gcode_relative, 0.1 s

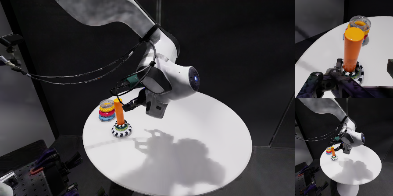R 531 -3 191, -8 83 -56, 99 12 4, 75. Camera 195 -488 541, 59 65 -48, 74 -68 -1

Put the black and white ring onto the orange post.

G91 G1 X0.0 Y-0.4 Z1.7 A0.0 B0.0 C0.0 S88.2
